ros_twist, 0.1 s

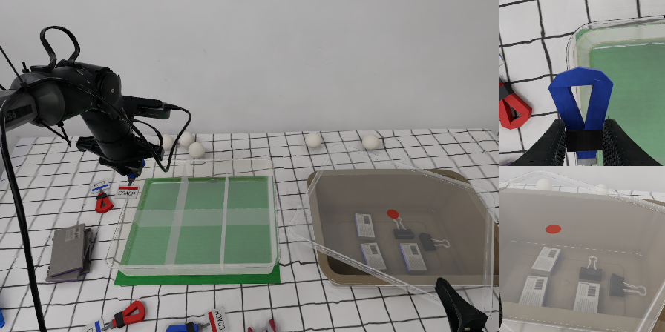R 177 -274 145, 94 10 -33, 12 -99 3, 100. L 425 260 110, 22 10 -97, -7 -99 -12, 21. Camera 13 18 546, 69 2 -73, 0 -100 -3

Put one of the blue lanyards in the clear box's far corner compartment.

right_twist: {linear: {x: 0.000, y: 0.000, z: 0.000}, angular: {x: 0.00, y: 0.00, z: 0.00}}
right_gripper: {position: 0.100}
left_twist: {linear: {x: 0.001, y: -0.035, z: -0.112}, angular: {x: 0.05, y: 0.04, z: -0.05}}
left_gripper: {position: 0.014}
